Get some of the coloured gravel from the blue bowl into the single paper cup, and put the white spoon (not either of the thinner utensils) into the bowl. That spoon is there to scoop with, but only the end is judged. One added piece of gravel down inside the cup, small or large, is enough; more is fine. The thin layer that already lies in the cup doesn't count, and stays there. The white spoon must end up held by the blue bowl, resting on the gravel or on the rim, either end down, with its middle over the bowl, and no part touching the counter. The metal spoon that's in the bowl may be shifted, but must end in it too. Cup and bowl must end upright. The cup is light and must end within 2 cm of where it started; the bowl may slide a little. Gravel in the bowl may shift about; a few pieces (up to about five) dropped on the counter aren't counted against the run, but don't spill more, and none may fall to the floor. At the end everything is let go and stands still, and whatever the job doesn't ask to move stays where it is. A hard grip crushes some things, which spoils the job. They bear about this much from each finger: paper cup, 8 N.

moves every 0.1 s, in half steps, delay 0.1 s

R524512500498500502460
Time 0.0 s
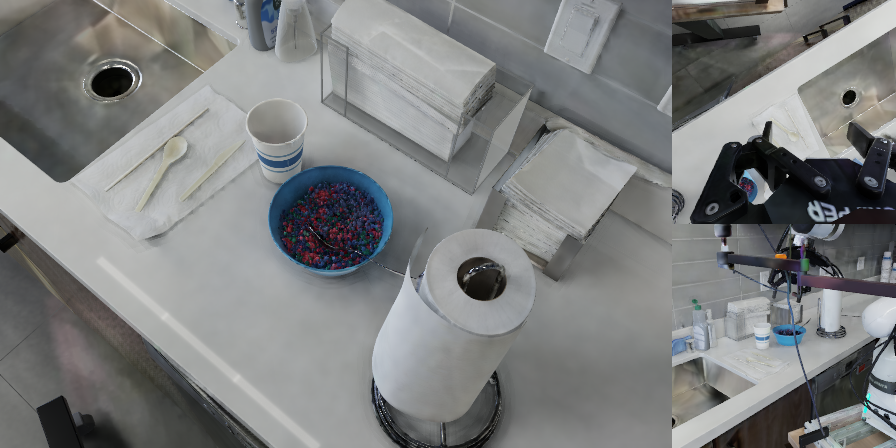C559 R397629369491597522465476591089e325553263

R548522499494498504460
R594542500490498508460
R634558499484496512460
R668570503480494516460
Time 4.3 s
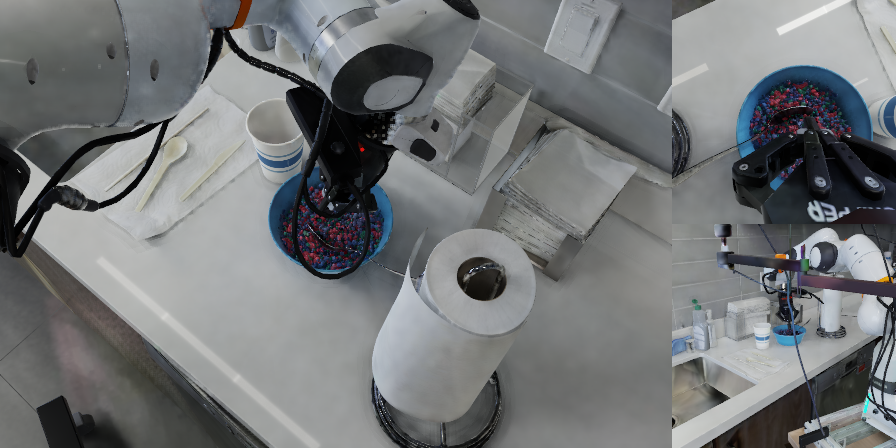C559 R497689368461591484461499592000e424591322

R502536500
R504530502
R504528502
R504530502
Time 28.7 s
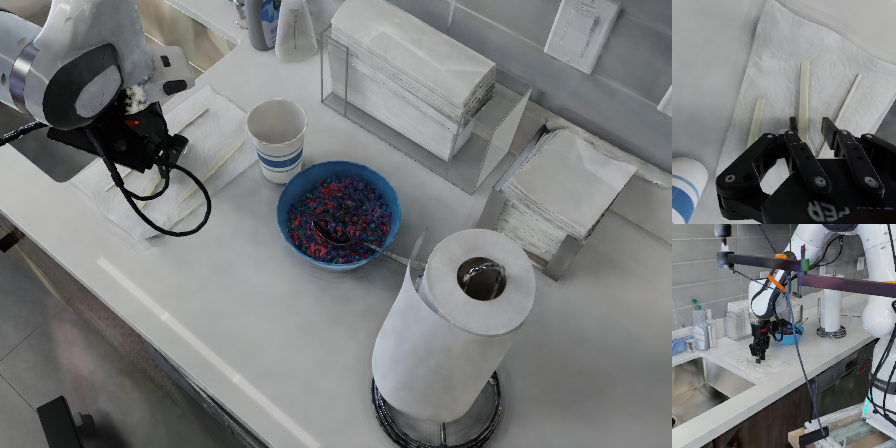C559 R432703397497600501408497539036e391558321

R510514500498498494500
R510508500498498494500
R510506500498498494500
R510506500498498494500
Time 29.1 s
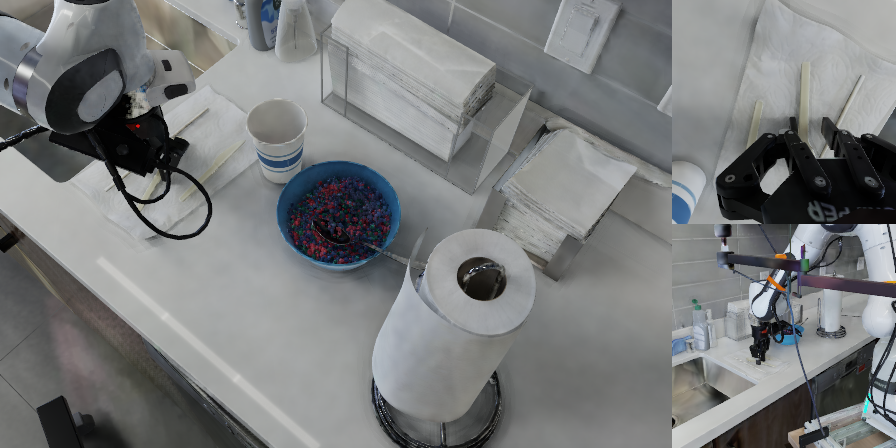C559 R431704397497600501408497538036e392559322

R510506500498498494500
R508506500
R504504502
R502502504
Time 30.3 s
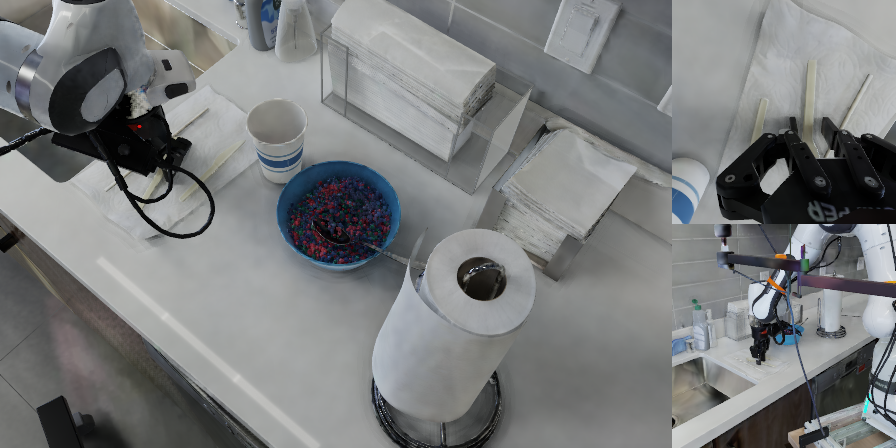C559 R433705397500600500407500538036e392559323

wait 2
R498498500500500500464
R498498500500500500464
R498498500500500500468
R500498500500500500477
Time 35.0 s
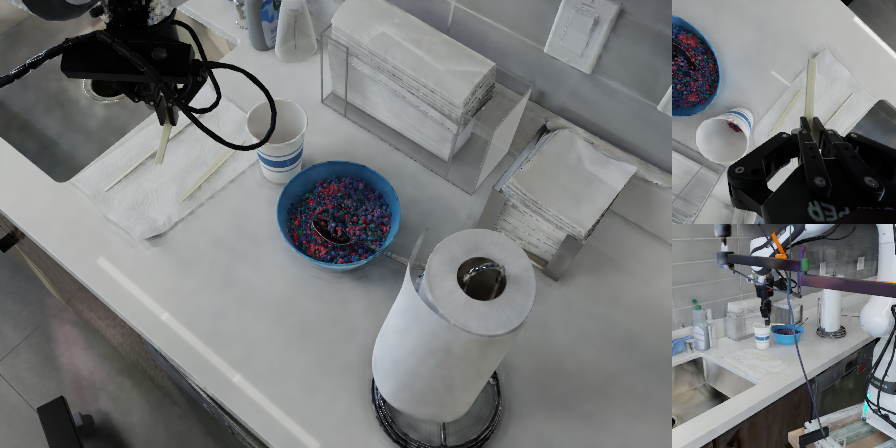C559 R449664388500600491400500503011e381549309

R709518458478430496490
R711520462478430494490
R711516464478430492490
R713512464480430490490
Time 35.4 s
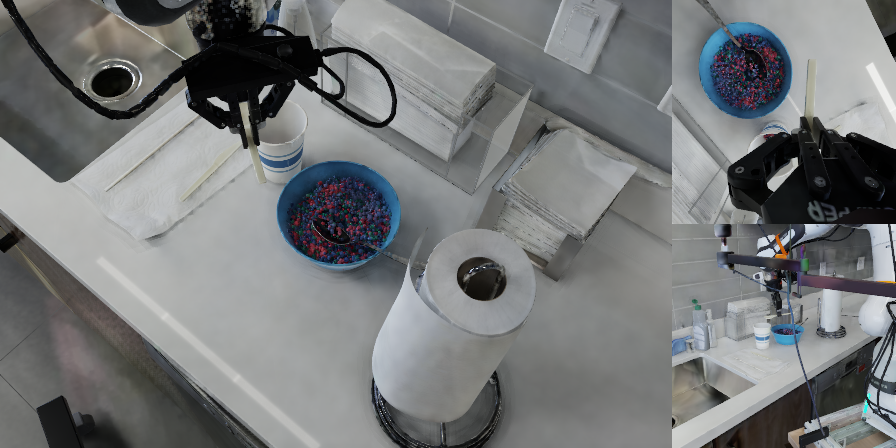C559 R477664378506598484405500469011e393555311

R709530464480430490490
R703550464482432488490
R656596479486452490490
R612636498492472492490
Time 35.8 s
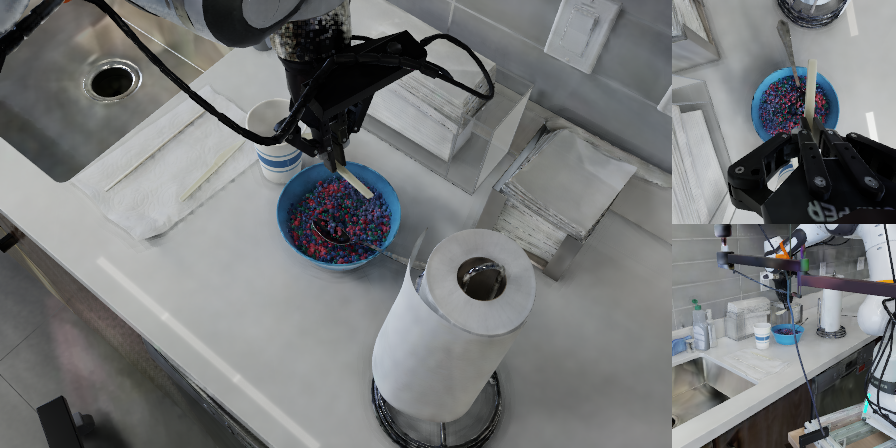C559 R504665369515597479421499439011e404563313

R568648515496484494490
R544642523498490494490
R536610523498492492490
R534580521498494490490
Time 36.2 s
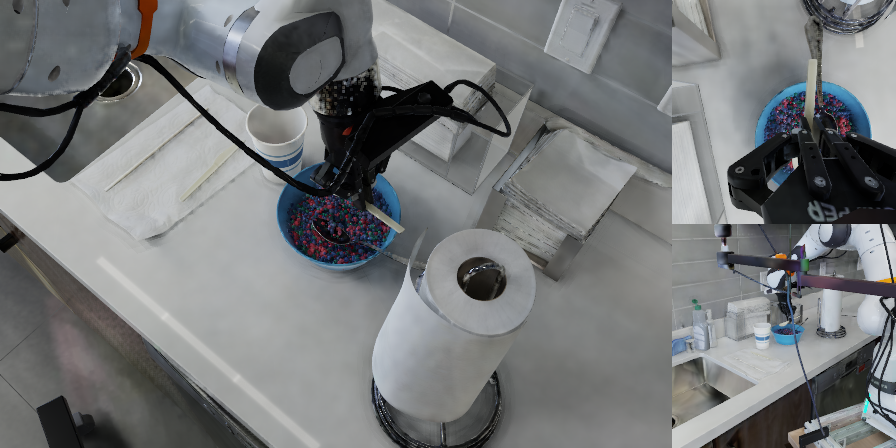C559 R511684368516596478426497433011e413572316

R532546519498496490490
R530526519498498490490
R530516517500498490490
R528514517500500490490
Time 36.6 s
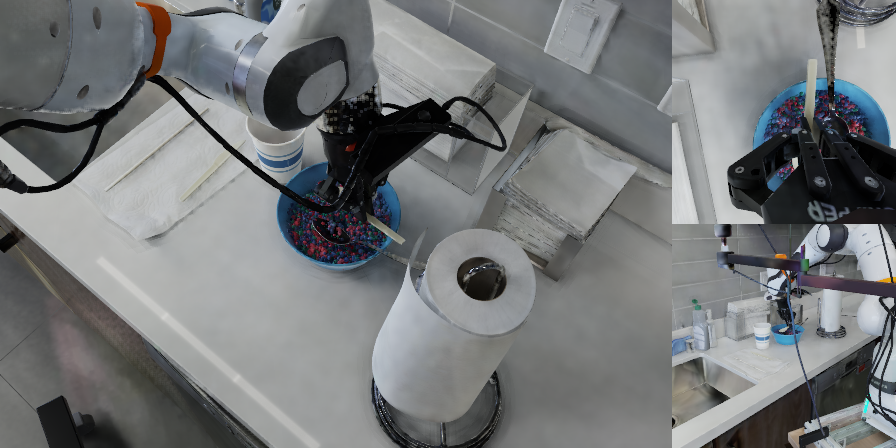C559 R511690368516596478427497432011e415575317

R526516516498500490490
R524518514498498490490
R522518514498500492490
R514516512500500494490
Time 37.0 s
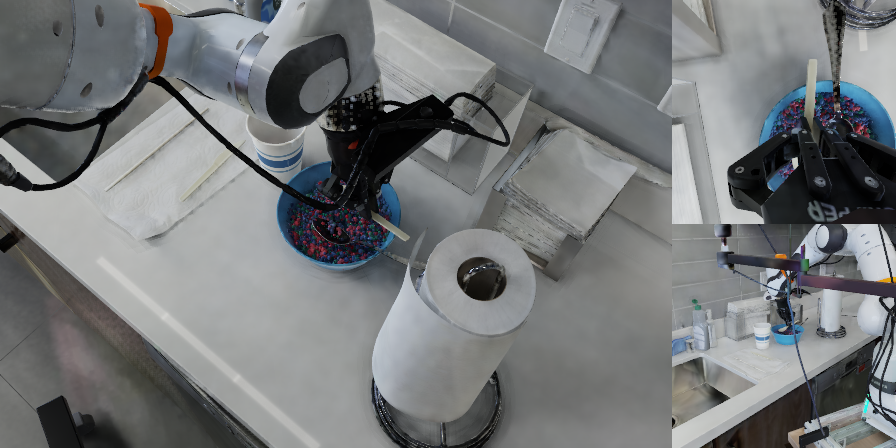C559 R513691369518596478427498432011e416576318

R510508506
R506502502
R502496498
hold
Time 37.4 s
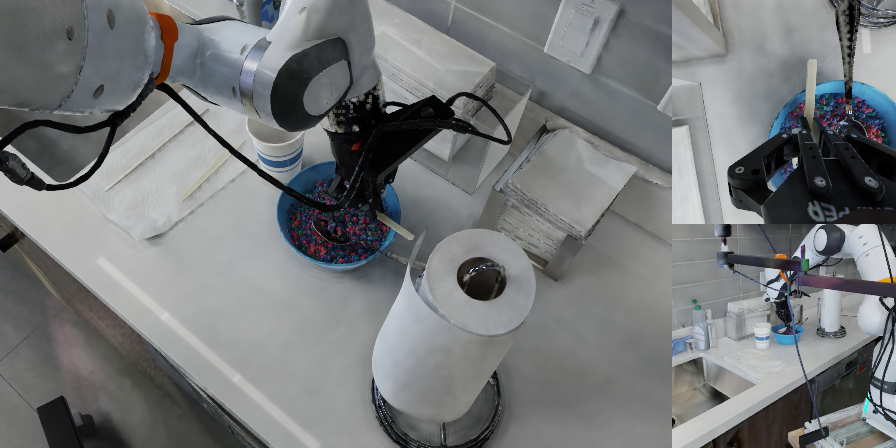C559 R515693370520595478427500432011e417578319

R498498498
R496498498
R496498498
R496498498
R496498498
R496498498
R496498498
R496498498500500500514
R496498498500500500514
R496498498500500500514
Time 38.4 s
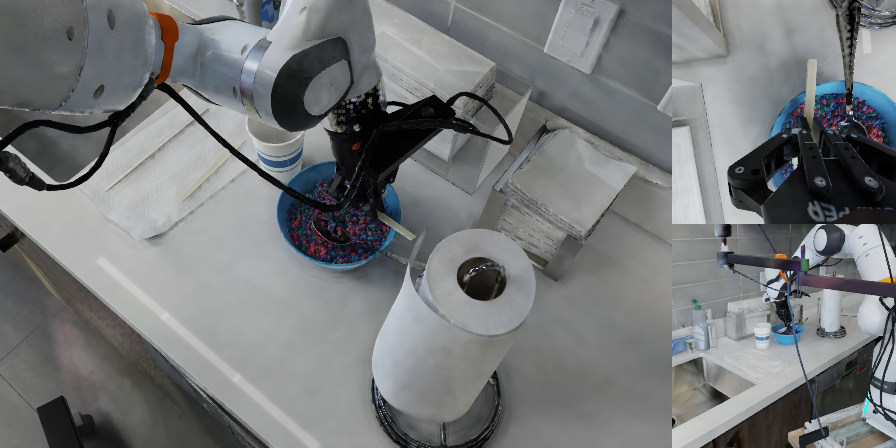C559 R515693370520595478427500432015e417578319

R496498498500500500505
R496498498
R496498498
R496498498
hold
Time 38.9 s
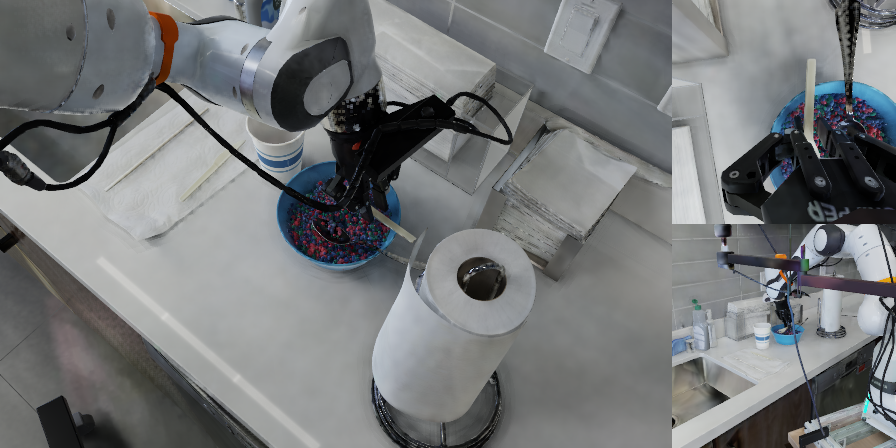C559 R515693370520595478427500432025e417578319

hold
hold
hold
R498482504
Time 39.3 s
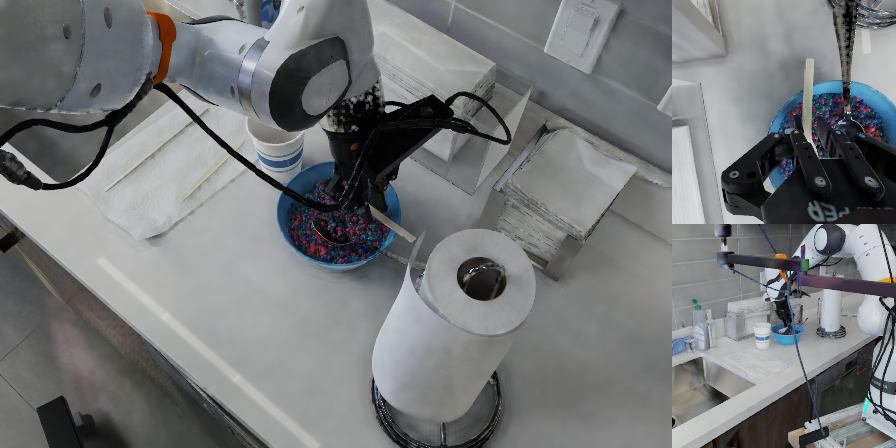C559 R515692370521595478427500432025e416577319

R496462506
R492432508
R488406508
R484396504498500504535
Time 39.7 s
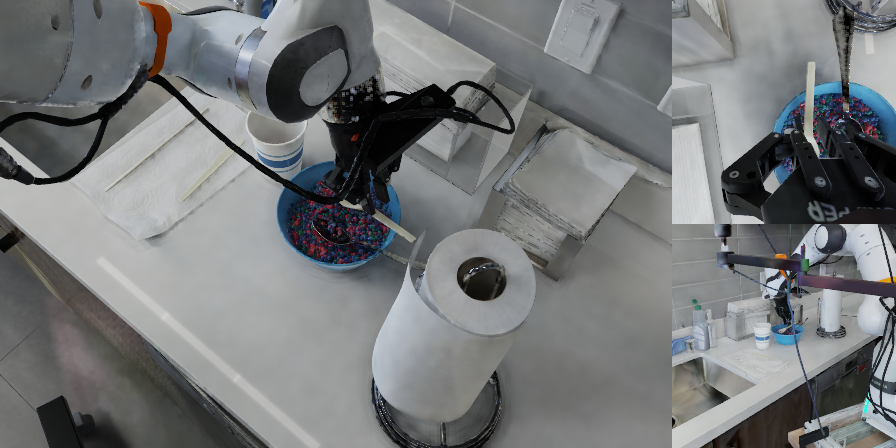C559 R516687371522595479427502432025e415575319

R482396502498500506535
R482412500498500508532
R484428500498498510523
R486458500500498510515
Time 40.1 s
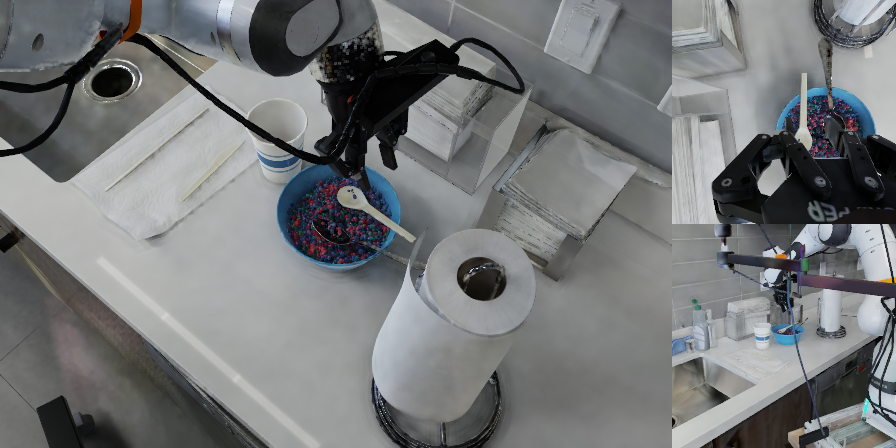C559 R515671371525594478426503433050e410570317

R488482502500498510506
R490498504500498512500
R488506504500498512500
R490506506502498512500
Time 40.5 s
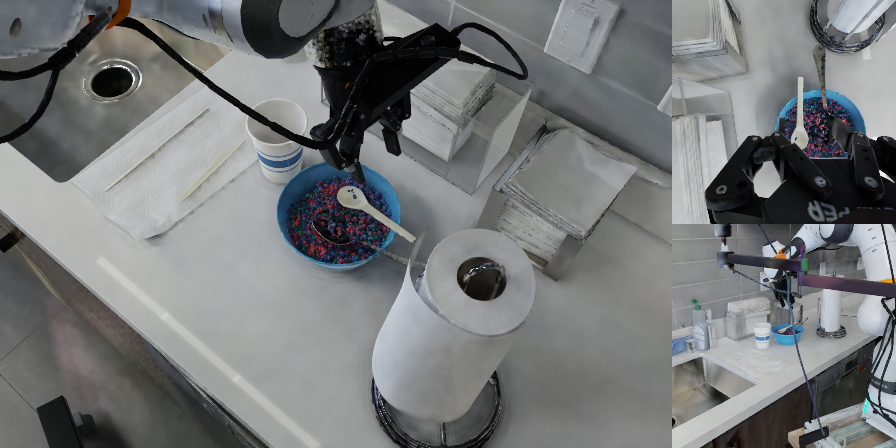C559 R515667371525594477426503433060e409568316

R490506508502498510500
R494504506502498508500
R500500506
R504500506
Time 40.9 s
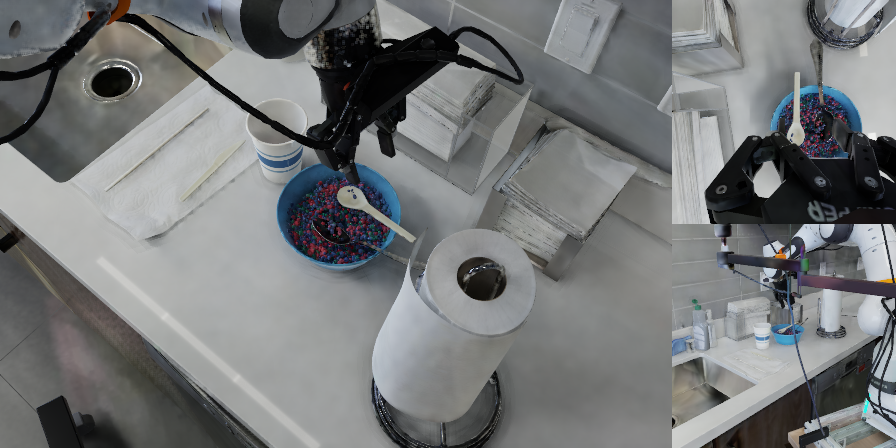C559 R513668371521595478427500432060e409568316

R506502504
R506504504
R506506502
R504504502
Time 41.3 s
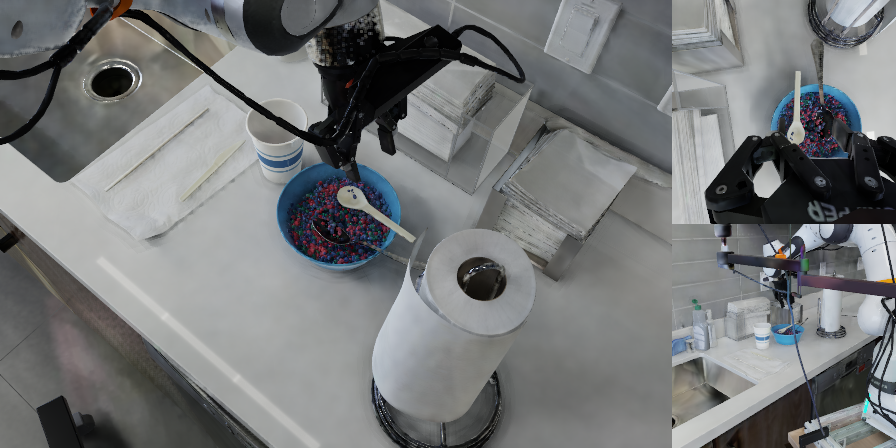C559 R513667372520595478427500432060e409568316

hold
hold
hold
hold
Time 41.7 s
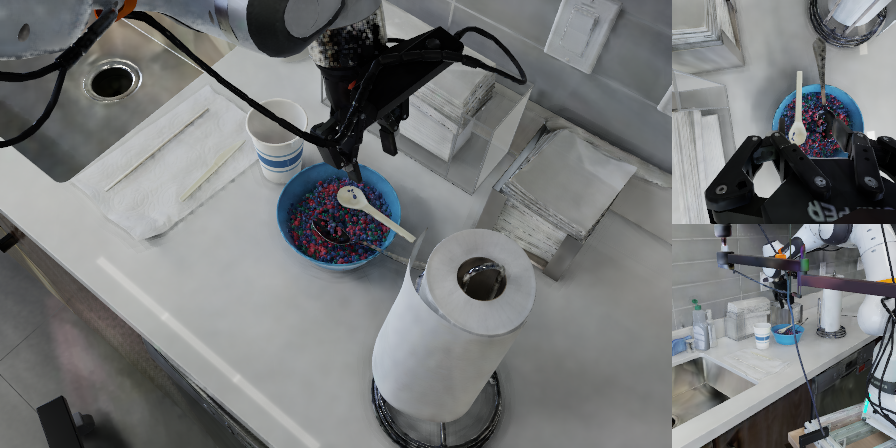C559 R514668372520595478427500432060e410569316

hold
hold
hold
hold
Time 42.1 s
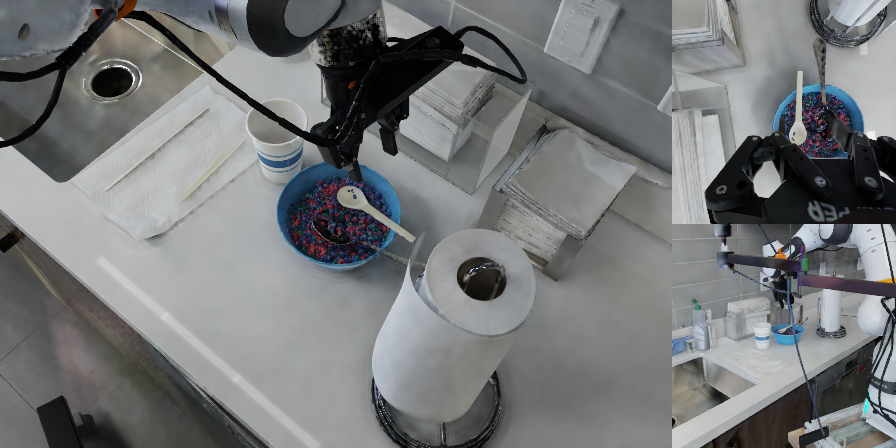C559 R514668372520595478427500432060e410569316

hold
hold
hold
hold
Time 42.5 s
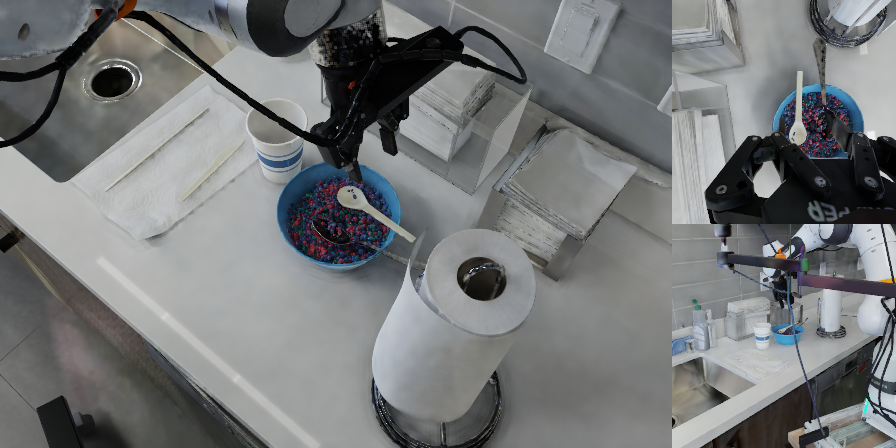C559 R514668372520595478427500432060e410569316

hold
hold
hold
hold
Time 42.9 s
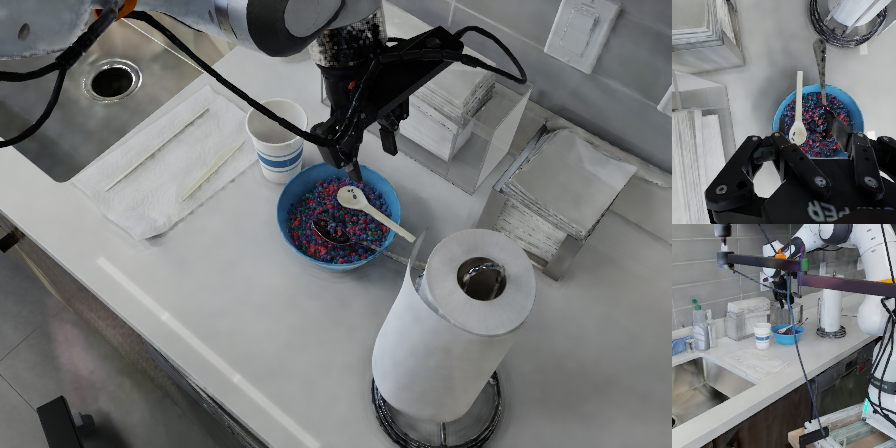C559 R514668372520595478427500432060e410569316

done
